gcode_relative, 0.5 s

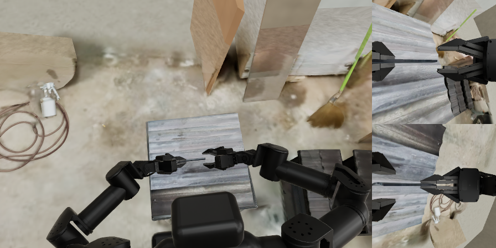R 376 -66 218, 23 75 -62, 94 0 35, 39. L 383 42 187, 22 -77 -60, -94 -1 -33, 5. Camera 59 34 1376, 39 -2 -92, -10 -100 -2

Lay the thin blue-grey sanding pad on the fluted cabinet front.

T1 G91 G1 X8.0 Y24.1 Z-20.0 A0.2 B0.2 C0.1 S0.0
T2 G91 G1 X0.4 Y0.0 Z0.0 A0.0 B0.0 C0.0 S0.0
